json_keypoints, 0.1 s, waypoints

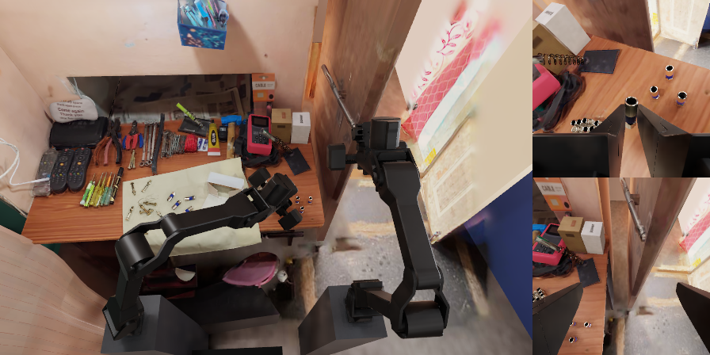R 349 -312 281, 76 -2 -66, 0 -100 2, 86. L 326 -124 103, 62 -43 -66, -75 -56 -34, 8. Camera -141 -42 962, 52 -3 -85, -5 -100 1
{"right": {"points": [258.1, -309.9, 359.3, 348.7, -258.8, 279.4, 348.8, -364.7, 282.0]}, "left": {"points": [252.1, -73.0, 182.3, 315.4, -132.2, 98.0, 336.5, -116.4, 107.5]}}

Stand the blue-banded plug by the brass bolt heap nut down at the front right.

{"right": {"points": [257.9, -309.9, 359.6, 348.6, -258.8, 279.9, 348.7, -364.7, 282.4]}, "left": {"points": [244.2, -87.0, 181.2, 307.9, -148.8, 99.6, 325.9, -135.4, 106.9]}}
